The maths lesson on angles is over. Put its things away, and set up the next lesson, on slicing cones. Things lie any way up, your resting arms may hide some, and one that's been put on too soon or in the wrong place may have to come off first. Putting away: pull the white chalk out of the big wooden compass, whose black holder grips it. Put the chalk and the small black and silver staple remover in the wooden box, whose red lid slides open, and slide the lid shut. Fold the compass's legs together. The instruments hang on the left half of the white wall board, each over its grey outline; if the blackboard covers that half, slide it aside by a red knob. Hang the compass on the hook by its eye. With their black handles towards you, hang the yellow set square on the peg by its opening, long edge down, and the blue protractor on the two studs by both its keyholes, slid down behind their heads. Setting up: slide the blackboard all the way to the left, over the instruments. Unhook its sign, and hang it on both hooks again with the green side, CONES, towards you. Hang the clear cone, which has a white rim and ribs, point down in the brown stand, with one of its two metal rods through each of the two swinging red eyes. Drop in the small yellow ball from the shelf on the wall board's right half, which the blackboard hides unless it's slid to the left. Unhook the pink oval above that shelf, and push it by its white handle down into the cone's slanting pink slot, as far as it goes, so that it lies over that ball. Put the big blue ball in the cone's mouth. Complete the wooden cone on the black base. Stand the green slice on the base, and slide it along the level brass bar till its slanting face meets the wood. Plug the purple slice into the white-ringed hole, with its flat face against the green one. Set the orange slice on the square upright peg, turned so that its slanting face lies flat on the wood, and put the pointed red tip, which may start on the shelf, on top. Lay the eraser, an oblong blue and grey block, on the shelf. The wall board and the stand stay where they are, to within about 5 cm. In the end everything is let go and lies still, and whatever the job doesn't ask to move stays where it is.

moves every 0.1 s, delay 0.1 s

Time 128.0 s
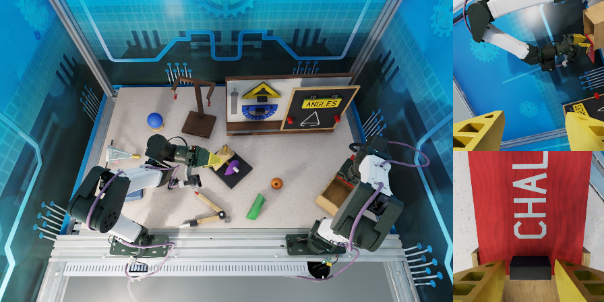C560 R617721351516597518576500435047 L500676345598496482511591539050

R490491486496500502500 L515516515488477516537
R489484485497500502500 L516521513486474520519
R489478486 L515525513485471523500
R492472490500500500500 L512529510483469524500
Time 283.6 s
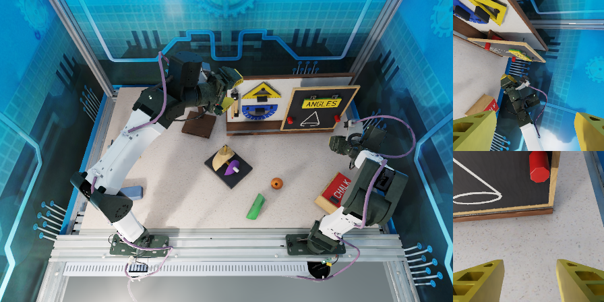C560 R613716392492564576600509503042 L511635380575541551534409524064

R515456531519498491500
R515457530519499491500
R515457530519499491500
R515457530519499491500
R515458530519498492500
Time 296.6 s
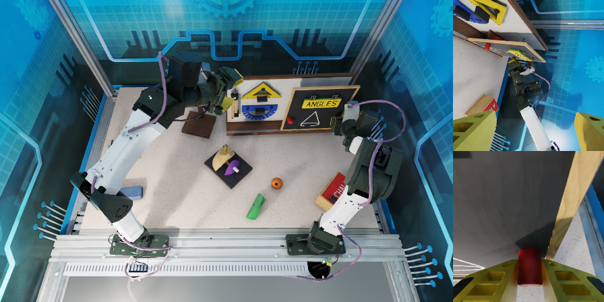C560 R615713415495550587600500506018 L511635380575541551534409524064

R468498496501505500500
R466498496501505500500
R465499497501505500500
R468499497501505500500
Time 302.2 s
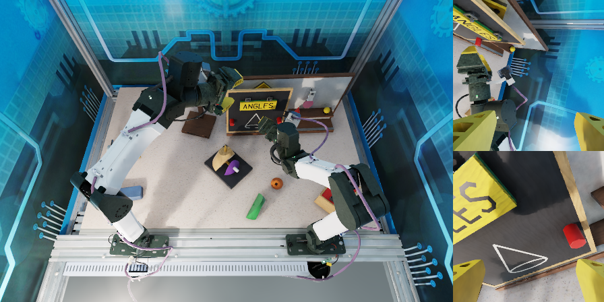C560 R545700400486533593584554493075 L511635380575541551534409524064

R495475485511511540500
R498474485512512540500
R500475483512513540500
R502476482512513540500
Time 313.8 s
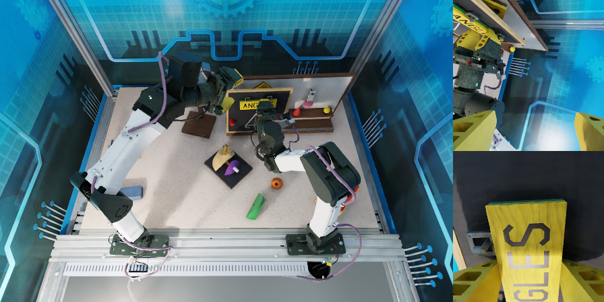C560 R535686412495496600500600504045 L511635380575541551534409524064

R500492500
R500492500
R500493500
R499493500
R500492497
R500491495
R500491492503499501490
R501491489
R502491489
R502491486
R502491483502498501490
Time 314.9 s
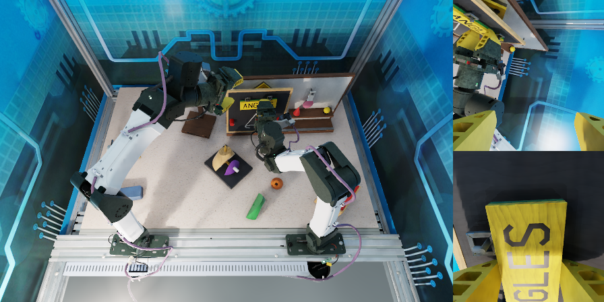C560 R535686411495496600500600504045 L511635380575541551534409524064

R502491483
R501492483
R500492484
R499492485
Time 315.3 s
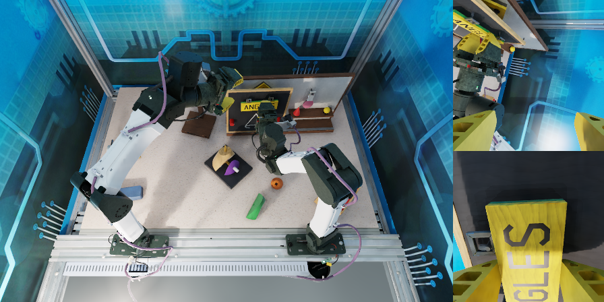C560 R536686410495496600501600504045 L511635380575541551534409524064

R499492486
R498492488
R499492488
R499492488
R499492488
R499492488
R499492488
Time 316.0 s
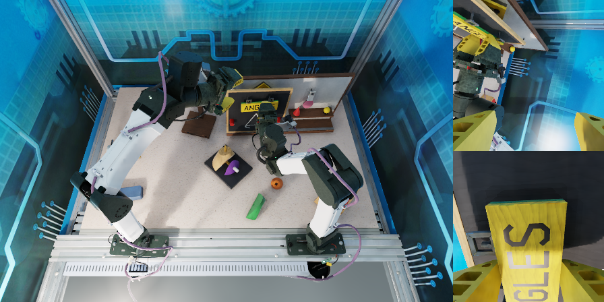C560 R536686409495496600500600504045 L511635380575541551534409524064

R499492491
R499497495
R500505499
R500512500497500498490
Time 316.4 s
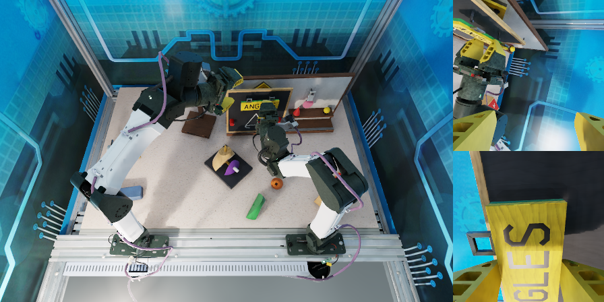C560 R536680406494491599497600509045 L511635380575541551534409524064

R500513500496500498490
R500513500496500498490
R500514501496500497490
R500513501496500497490
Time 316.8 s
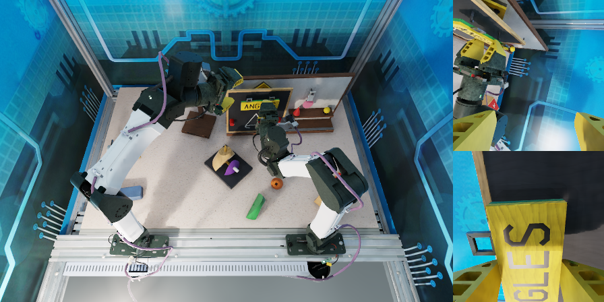C560 R536680406494490599497600510045 L511635380575541551534409524064

R500513501496500498490
R500514501496500498490
R500513501496500498490
R500514501496500498490
R500514501496500498490
R500514501496500498490
R500514501496500498490
R500514501495500498490
R500514501496500498490
R500514501496500498490
R500513501496500498490
R496512494496497498490 L498502492500503501500
R493510488497495498490 L496504483500506503500
R485502472499487499490 L488504465500511505511
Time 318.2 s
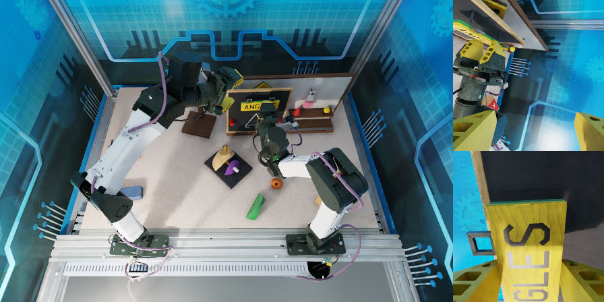C560 R536681405493491599498600509045 L511636380575542551534409524064

R479491461502481501490 L481502449500516506511
R474484449503474502490 L473498433501520506506
R470482444503471502490 L470496425501522505500
R468481440503469502490 L469499422500523506500
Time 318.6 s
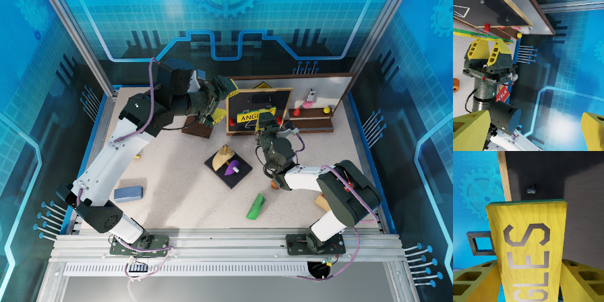C560 R531677392475488596496599511045 L506635367579544542541410518074

R467482439503467502490 L469503423499524506500
R467484439502467502490 L470507424499524506500
R467487440502467501490 L470510424498524506500
R466487439502467501490 L470508423498523504500
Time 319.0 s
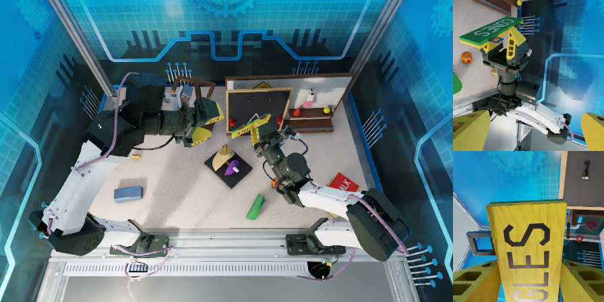C560 R524664371448474582484597521045 L497631344585545527546411505074

R466487439502467500490 L470505422498524503500
R467483439503467500490 L472505427498522502500
R468478439504467501490 L474504434498520502500
R468482440503467499490 L479505446498516501500
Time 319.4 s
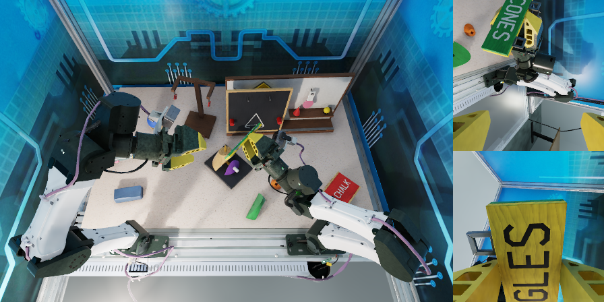C560 R517652349428461557470592525045 L488629324588545513546412494074

R468483441503468499490 L484504455498514501500
R469482443502469498490 L491502470499509500500
R471478445503471499490 L496500482499504499500
R475480455502475499490 L506506488499504499500
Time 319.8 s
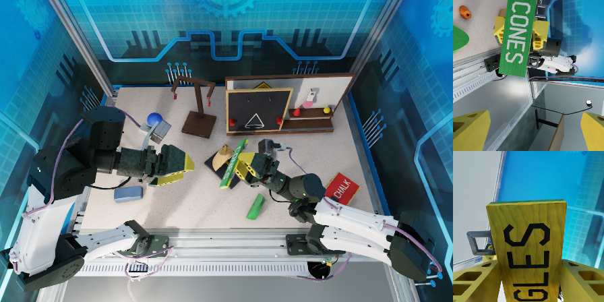C560 R510646331416456531461590522045 L484628313589545506545412488074

R478485463501479498490 L514512490498503500500
R482491477499485497490 L516515492497503501500
R484495486498490497490 L514513496497501502500
R486500496496494496490 L509507501
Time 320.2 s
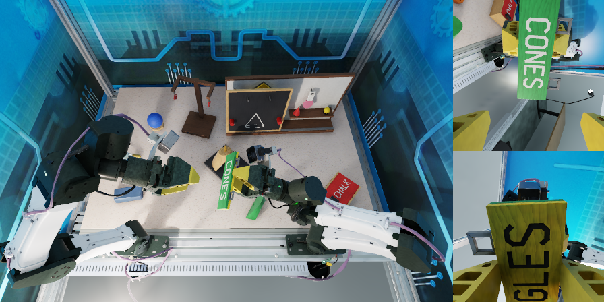C560 R505638316413451506453587518045 L487632307589545498545412486074

R488502501496496496490 L505503502
R489502504496498496490 L502502503
R490501504496498496490 L501502503
R491501505496499496490 L501502502
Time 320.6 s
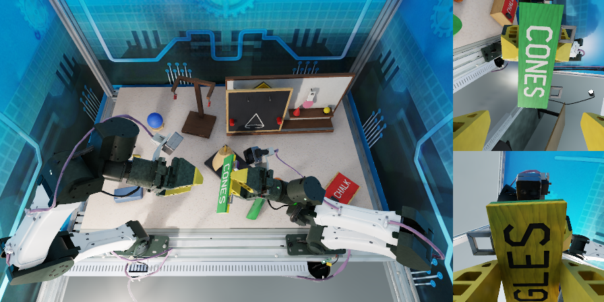C560 R504638314412452504453587517045 L488632307589546498545412487074

R491501505496499496490 L501502502
R491502505495499496490 L501502502
R491502505495499496490 L501502502
R491502505495499496490 L501502502
R491501505495499496490 L501502502
R491501505495499496490 L501502501
R491503505496499497490 L501502501
R491505505496499496490
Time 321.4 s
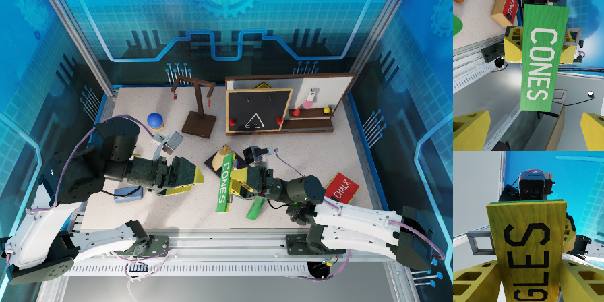C560 R504637314412452503453587516045 L489633308589546499545412488074

R492505505496499496490
R493503504497499497490
R493503504497499497490
R493503504497499497490
R493503504497499497490
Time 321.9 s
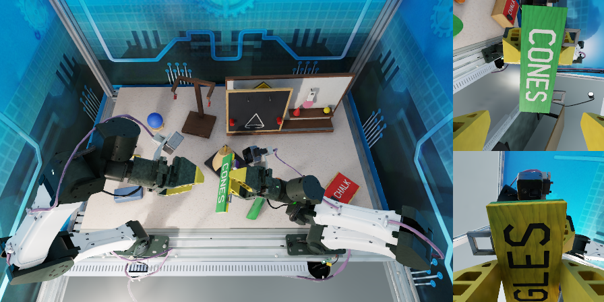C560 R504638314412452503453587515045 L489633308589546499545412488074

R493503504497500497490
R493503504497500497490
R494503503497500497490
R495503503497500497490
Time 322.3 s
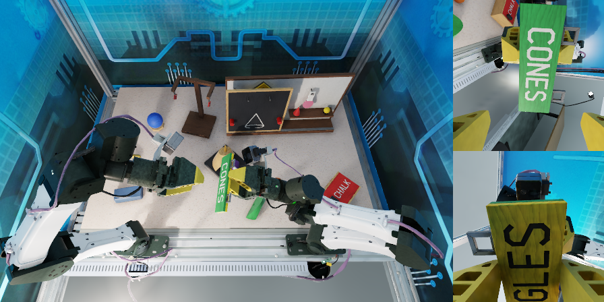C560 R503638315412453503454587515045 L489633308589546499545412488074

R495503503497500498490
R496502503498500498490
R496502503
R496502503
R496502503
R496502504
R496502503
R496502503
R496502504498500498490
R496502503498500498490
R496502503498500498490
R496502503
R496502503
R496502503498500498490
R496502503
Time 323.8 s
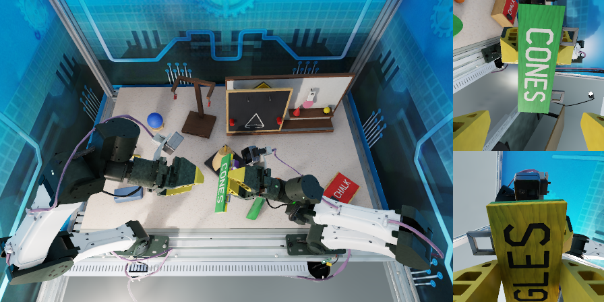C560 R503638315412454503454588515045 L489633308589546499545412488074

R497502503
R498502502
R499501502
hold
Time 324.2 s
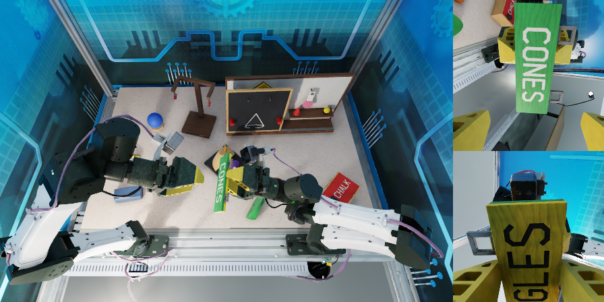C560 R502638315411455504456589513045 L489633308589546499545412488074

hold
L508499506503499496500
L517498512506497493500
L523503509505498494500
L525504506504499495500
L523504504502499495500
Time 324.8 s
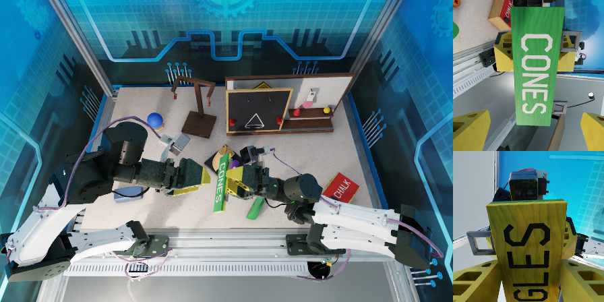C560 R502638315411455504456589513045 L493636309590544499543411485074

L517502504502499496500
L514500504501498496500
L512498502502498496500
L511499502501499497500
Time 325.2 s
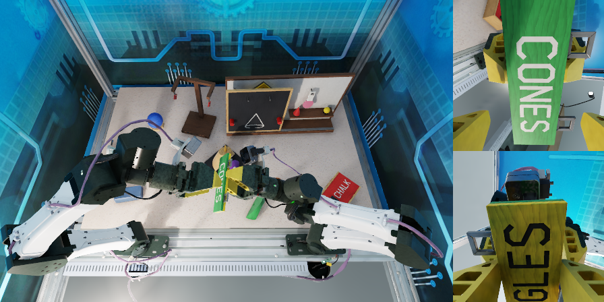C560 R502639315411455504456589513045 L499639308591542498541410484074

L509499502
L507500502
L508503501
L507504500500499499500
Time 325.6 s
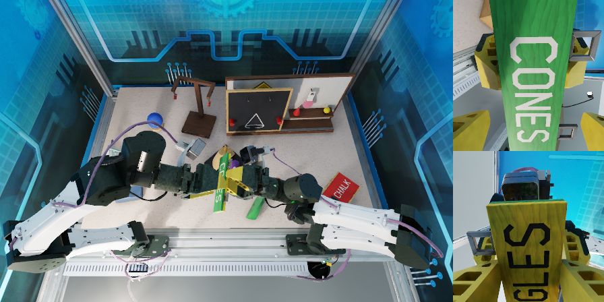C560 R502639315411455504456589513045 L501640308591541498540410484074

L505500501
L503497502
L501496502
L501497502
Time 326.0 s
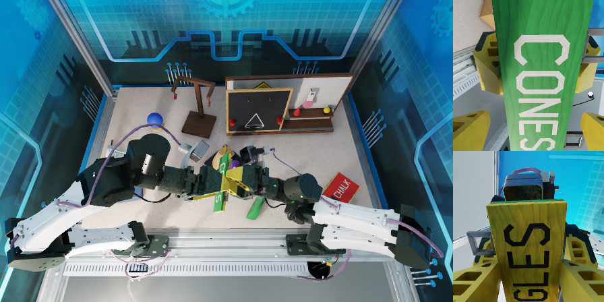C560 R502639315411455504456589513045 L503641308591541498540410484074

L501498502
L500498501
L500498501
L500498501
L500498501
L500497501
L500497501
L500497501
L500497501
L500497501
L500497501
L500497501
L500497501
L500497501
L500498501
hold
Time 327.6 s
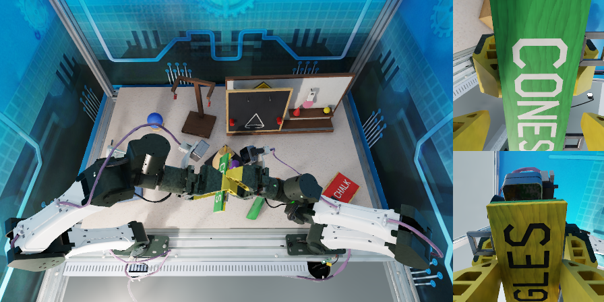C560 R502639315411455504456589513045 L503641308591541499540410484074

hold
hold
L499499500500500500493
L499499500500500500493
L499499500500500500486
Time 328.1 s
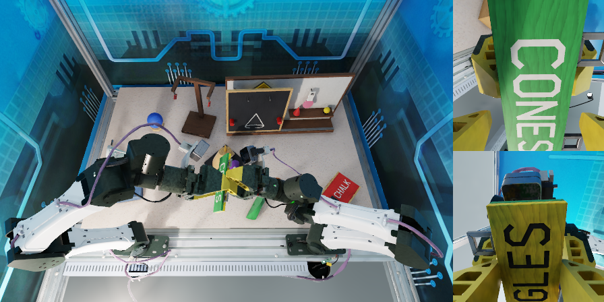C560 R502639315411455504456589513045 L503641308592540499540410484070

L499499500500500500486
L499499500500500500486
L499499500500500500486
L499499500500500500486
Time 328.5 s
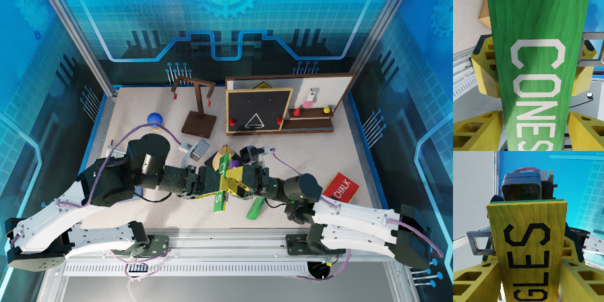C560 R502639315411455504456589513045 L503641308592540499540410484049

L499499500500501500486
L500499499500501500486
L500499499500501500493
L500499500500500500493
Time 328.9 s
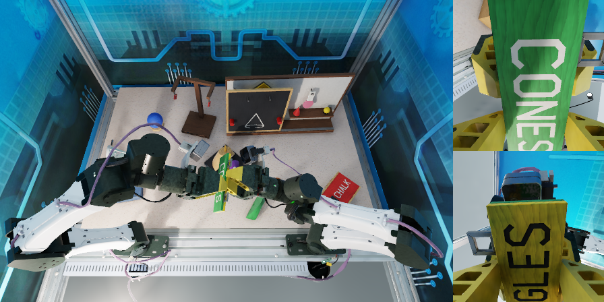C560 R502639315411455504456589513045 L503641308592540499540410484045

L500499500500500500493
hold
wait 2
R500500499500499500531
R500500499500499500531
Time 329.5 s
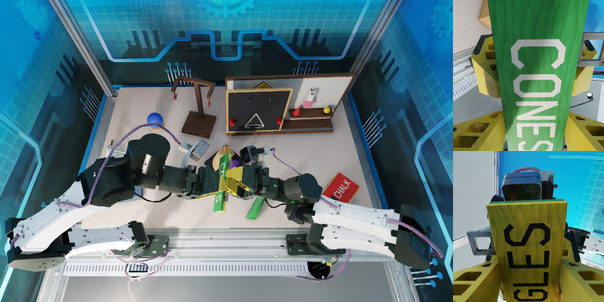C560 R502639315411455504456589513050 L503641308592540499540410484045

R506504498500499500519
R513508498
R518516497499499498500
R522526496498498495500
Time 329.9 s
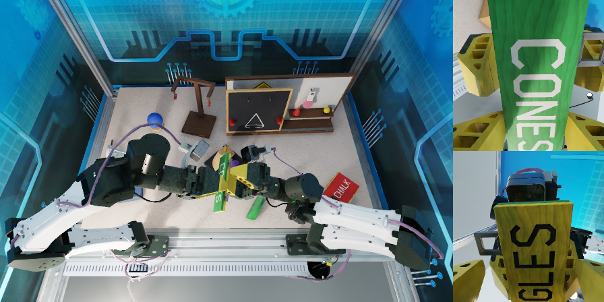C560 R504637315411454504454588513074 L503641308592540499540410484045

R522532496497498494500
R521534498497498494500
R514535500496498493500
R508535500495497491500
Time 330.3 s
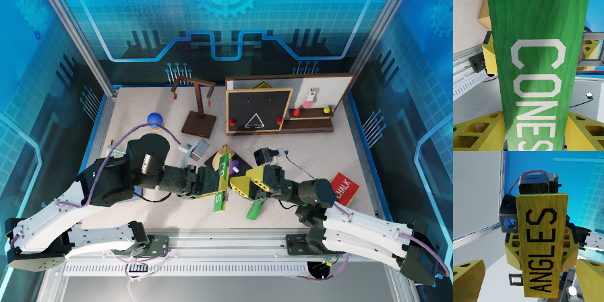C560 R512640315412453505454588514074 L503640308592540499539409484045

R506526497495497491500
R509518495495496492500
R516501493497498496500 L501500502501499500490
R521488493499499498500 L501499504501498500490
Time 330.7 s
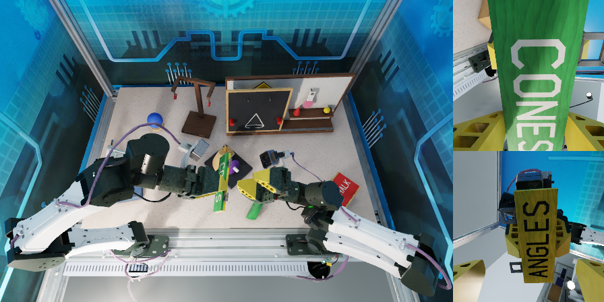C560 R516642314411456504456589512074 L503640308592540499539409484045

R515485495 L504496515503492498490
R508484498498499496500 L508494525505487496490
R501476500497499496500 L518500542507478495490
R499467502497500495500 L527506556508472494490
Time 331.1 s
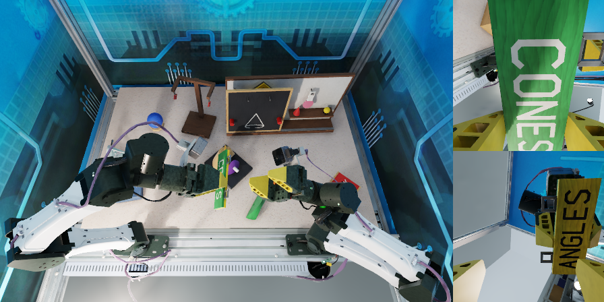C560 R523633312412453504454587514074 L503639311592539506540410484045

R500458503498501498500 L530513566508466493490
R498460506497502498500 L530517569508463491490
R492477509496503496500 L526514569509461488490
R488489511496503495500 L523508568510460484490
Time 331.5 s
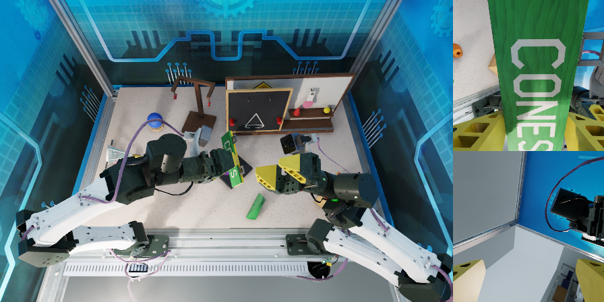C560 R525615311414450502451585516074 L511645329586536535542410490045

R480492512496502495500 L521507568510459481490
R474488510497501495500 L519509566509459480490
R474489509498501496500 L518515565508459480490
R480493509499502497500 L516518564507460480490
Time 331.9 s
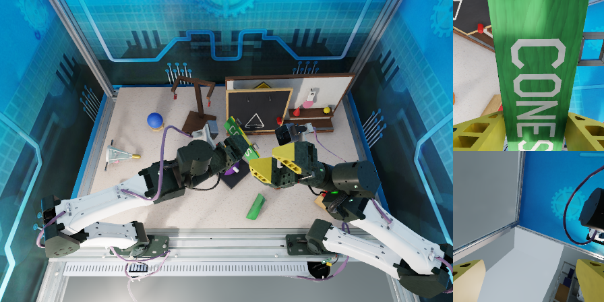C560 R520608312412452501452587513074 L518652348570524567536407496045

R488501509499503498500 L513520564507460479490
R494504507499504498500 L510521564507459478490
R497505504500503499500 L508529562507459480490
R498504503500503499500 L509532560507460480490
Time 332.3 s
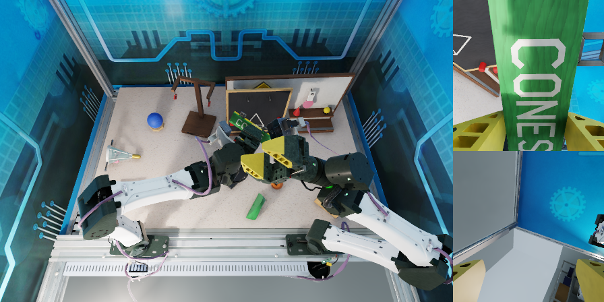C560 R517606313412453501454588512074 L526665367543514589526403502045

R498503503500503499500 L508530557507463480490
R498503503500503499500 L508531554506465481490
R498503503500503499500 L506525545506471483490
R498504504500503499500 L505523537505476486490
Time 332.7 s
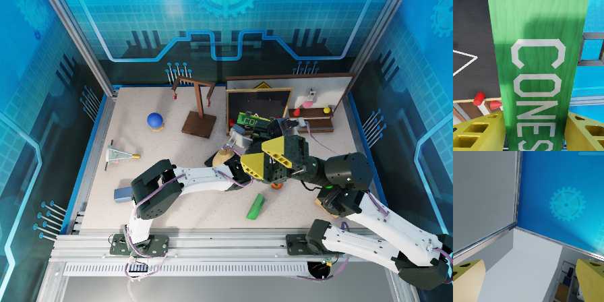C560 R516606313411453501454588512074 L534678385513505599512401503045

R498504504500503499500 L501519526503482490490
R499504503 L501517521502487493490
R499504503 L498515523501491496490
R499503503 L498515528500493498490
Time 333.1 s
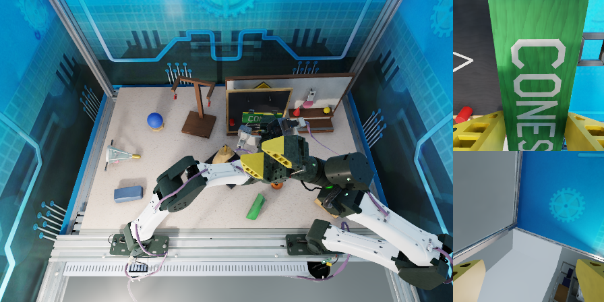C560 R516606313411454501454588512074 L537682394498500600502400500045

R499503503 L494515528499494499490
R499503503 L493516525499495501490
R499503503 L494518515498497503490
R499503503 L498520508497498504490
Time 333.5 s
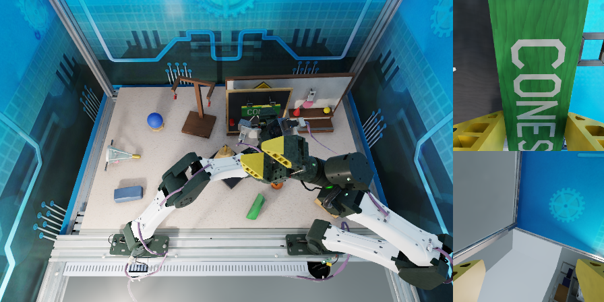C560 R516606313411454501454588512074 L536680401492498600496400497045

R499503502 L500520504497499504490
R499503502 L500520503497499504490
R499503502 L500521503497499505490
R499502501 L500521503497499505490
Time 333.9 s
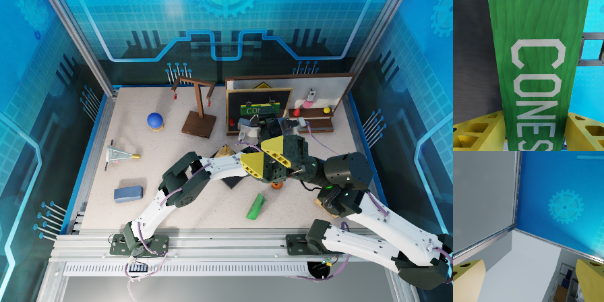C560 R516607314411454503455588513074 L536680402492497600495400497045

R499502500 L500521503497499505490
R499502500 L500521503497499505490
R499502500 L500521503497499505490
R499502501 L500519503497499505490
R499502500 L499512502498499503490
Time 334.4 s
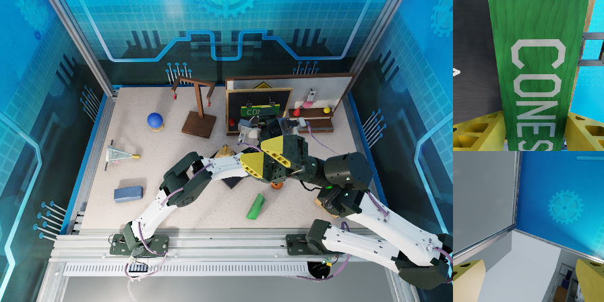C560 R516607314411454503455588513074 L536682402492498600497400498045

R499502500 L498504502
R499502500 L497500501
R499502501 L497500501
R500502500 L497500501
R500502500 L497500501
R500502500 L497500501
R499502500 L497500501
R500502500 L497500501
L498500501
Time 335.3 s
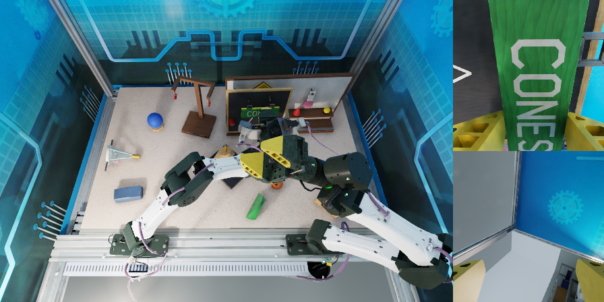C560 R516607314411454503455588513074 L536686402492500600499400500045

R500502501
R500502501
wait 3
L500500504502501501490
L501501507503502501490
L501501507504502501490
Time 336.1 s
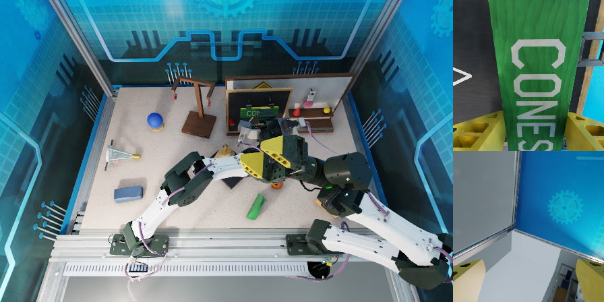C560 R516607314411454503455588513074 L535685403491499600499400499045

L502503508503503501490
R499502499 L504505507503503501490
R499502499 L505505507502504502490
L506504506502504502490
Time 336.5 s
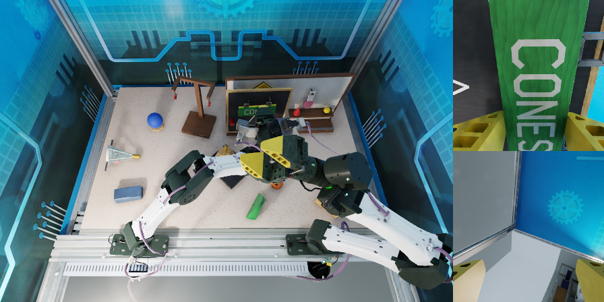C560 R516607314411454503455588513074 L534686405489498599499400498045

L507501506502504501490
L507498506502504500490
L508496505503504500490
L509495504503505500490
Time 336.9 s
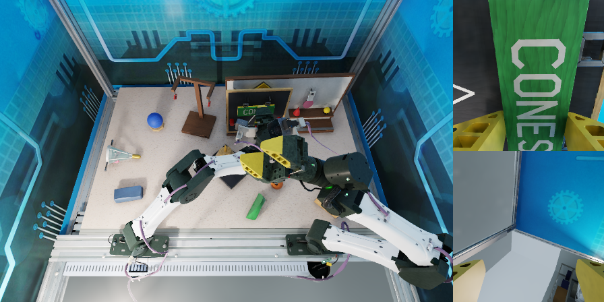C560 R516607314411454503455588513074 L533688407488498599501400498045

L509496502502505500490
L509496502502505500490
L509496501502505500490
L509496501502505500490
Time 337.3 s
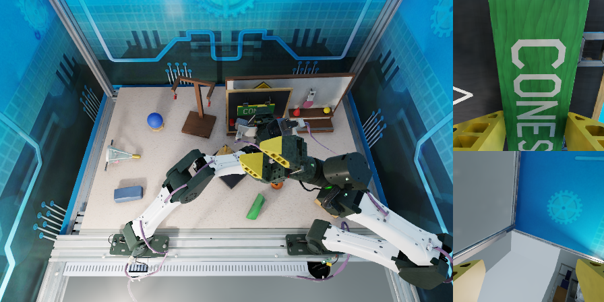C560 R516607314411454503455588513074 L533688407488498599501400498045

L509496501502504500490
L508496501502504500490
L508496501502504500490
L508497501502504500490
L508497501502504500490
L508497501502504500490
L508497501502504500490
L508497501502504500490
L507497501502504500490
L506497501502503500490
L504497500
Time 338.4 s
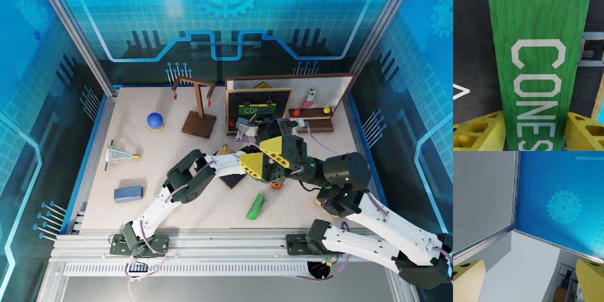C560 R516607314411454503455588513074 L534688408491497600501400497045

L502497500
L502498500
L501498500
hold
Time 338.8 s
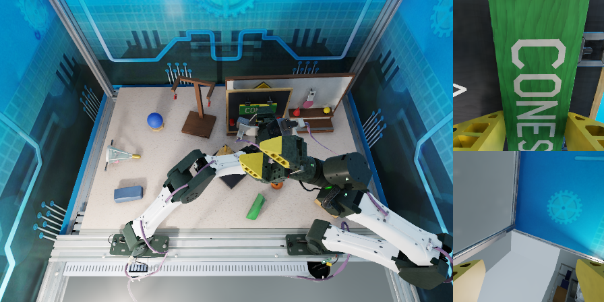C560 R516607314411454503455588513074 L535687408492496600501400496045

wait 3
L502499501
L503499502
L502499502
L501500502
L500502501
